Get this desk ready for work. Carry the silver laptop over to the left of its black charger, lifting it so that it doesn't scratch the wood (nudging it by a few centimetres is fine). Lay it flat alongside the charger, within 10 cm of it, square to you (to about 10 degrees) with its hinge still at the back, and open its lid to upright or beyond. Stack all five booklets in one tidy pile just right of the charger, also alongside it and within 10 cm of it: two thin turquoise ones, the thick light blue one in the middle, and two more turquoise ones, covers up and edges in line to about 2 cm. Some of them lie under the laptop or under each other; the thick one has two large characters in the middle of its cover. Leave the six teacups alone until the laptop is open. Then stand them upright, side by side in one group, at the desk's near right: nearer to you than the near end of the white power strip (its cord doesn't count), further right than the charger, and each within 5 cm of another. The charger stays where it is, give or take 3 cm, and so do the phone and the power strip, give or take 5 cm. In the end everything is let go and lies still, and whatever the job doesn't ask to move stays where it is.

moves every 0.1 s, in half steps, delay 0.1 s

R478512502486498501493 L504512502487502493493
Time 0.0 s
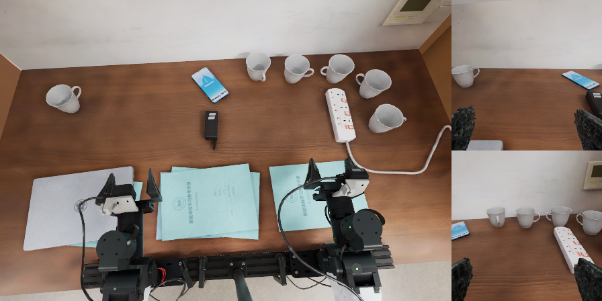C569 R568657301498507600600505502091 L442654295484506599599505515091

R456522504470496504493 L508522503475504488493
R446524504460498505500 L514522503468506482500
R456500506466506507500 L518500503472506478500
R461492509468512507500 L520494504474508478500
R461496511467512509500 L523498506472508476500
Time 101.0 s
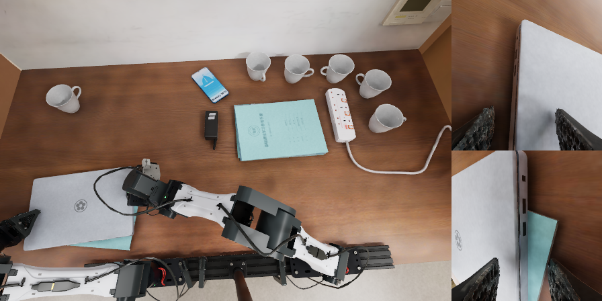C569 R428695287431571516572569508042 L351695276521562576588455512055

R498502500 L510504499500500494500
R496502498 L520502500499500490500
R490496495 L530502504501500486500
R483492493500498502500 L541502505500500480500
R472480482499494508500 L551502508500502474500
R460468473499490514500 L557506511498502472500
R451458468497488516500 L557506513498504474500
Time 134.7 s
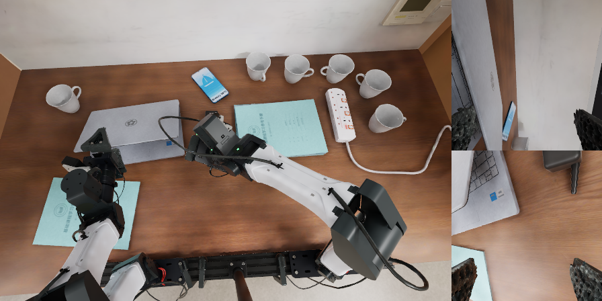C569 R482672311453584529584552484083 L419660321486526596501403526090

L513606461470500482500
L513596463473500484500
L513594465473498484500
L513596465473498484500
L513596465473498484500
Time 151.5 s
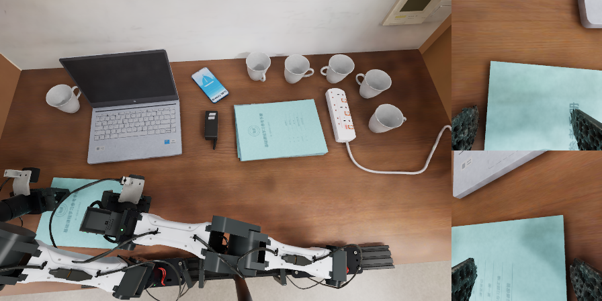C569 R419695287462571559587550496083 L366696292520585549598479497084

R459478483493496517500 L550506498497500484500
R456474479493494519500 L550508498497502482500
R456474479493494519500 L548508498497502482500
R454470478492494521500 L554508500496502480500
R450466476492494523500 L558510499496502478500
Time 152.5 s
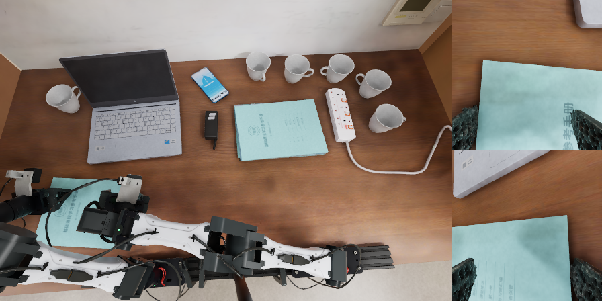C569 R419695287464572560588548496084 L368696292520584550598478497084

R439458469488492529500 L568510503496502474500
R439458469488492529500 L568510503496502474500
R439458469488492529500 L568510501496502474500
R439456469488492529500 L568510503496504474500
R439456469488492529500 L568510503496504474500
R439456469488492529500 L568510503496504474500
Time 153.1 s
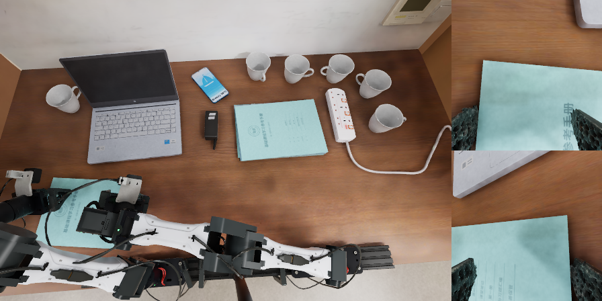C569 R419695287464572560588548496084 L368696292520584550598479497084

R439442471490492531500 L567490505496504474500
R440426473490492531500 L565472507496504474500
R442412473490492531500 L567456509498504474500
R438394475491492533500 L561438515500504478500
R443384491491488537500 L569430535507500481500
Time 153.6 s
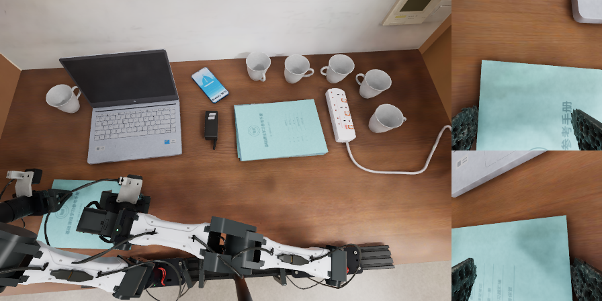C569 R421695287468574559590543495084 L370695290524586545597474499085

R448376504491484543500 L576422552511498485500
R464376521491478543500 L595430565513496483500
R476372530491474541500 L614446569512496477500
R479374534493472537500 L620464567512494471500
R475374534495472537500 L618472565512494469500
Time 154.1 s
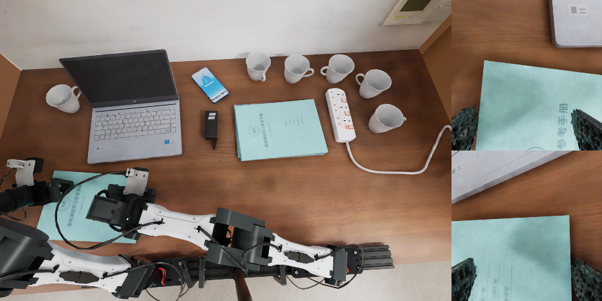C569 R426695295463575555589545498084 L375688299518586547598479501085

R469376533497470538500 L615474563510494469500
R462376523497470538500 L611472563510496471500
R450376502497472538500 L598470548510498471500
R446376496497472538500 L596472544512500471500
R441376491497472540500 L594474543512502473500
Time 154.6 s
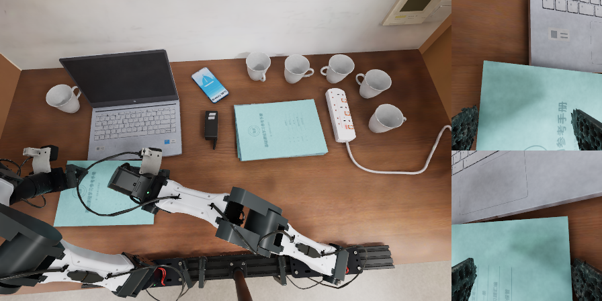C569 R433695306461575553590545502084 L383689306516586548597477508085

R441378491497472540500 L598472544512504473500
R439378489497474540500 L596468540514506473500
R441378495499476538500 L600468544516510471500
R444380501501480538500 L604468548518512468500
R446380506501482538500 L608468549520514468500
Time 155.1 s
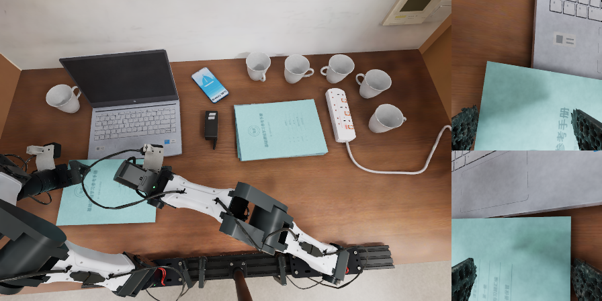C569 R434695306456576547588546507084 L383690308510589545597481515085

R449380510503482538500 L613466553521516466500
R449380512503484538500 L617466555523518464500
R451382516505484536500 L619464557525518464500
R451382514505486536500 L619464555527520464500
R448382508507488536500 L616462551525522462500
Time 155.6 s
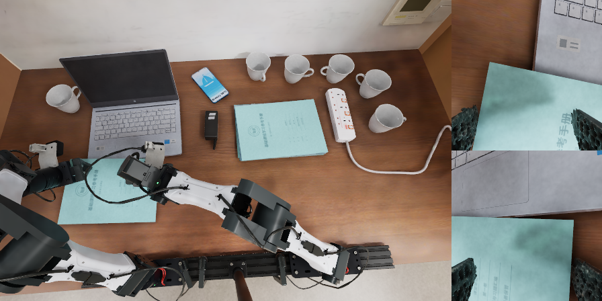C569 R436695309454577545588547508084 L385691311508589545597482517085

R444382497505486536500 L606460540523520464500
R432382477505482536500 L591460531522516468500
R425382466503480536500 L584462527520514470500
R425382466503480536500 L582462527520514470500
R425382466503480536500 L582462527520516470500
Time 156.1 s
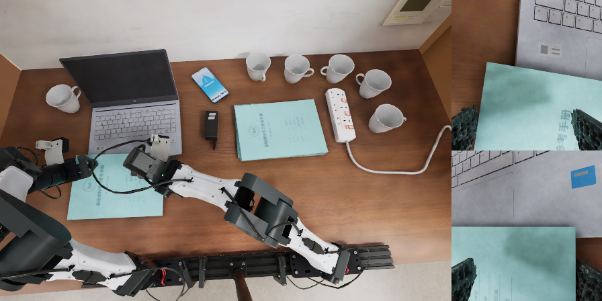C569 R438695314456576548588547506084 L388691312512588547596479516085

R425382464503480536500 L582462527520516470500
R425382464503480536500 L580462528520516472500
R423382464503478536500 L580462528520516472500
R425382464503478536500 L580462528520516472500
R423382464503478536500 L580462528520516472500
R425382464501480536500 L582462527520516472500
R425382464501480536500 L580462528520516472500
R423382464501480536500 L580462528520516472500
R423380464501480538500 L580462528520516472500
R423380466501480538500 L582462527520516472500
R423382464501480536500 L580462528520516472500
R423382464501480536500 L580462528520516472500
R423380464503480538500 L580462528520516472500
R423380464503480538500 L580462528520516472500
R425382464501480536500 L580462528520516472500
R500500500500500500500 L500500500500500500500
hold
R496494498 L508500501
R494494496 L508496501
R494494496 L508494501
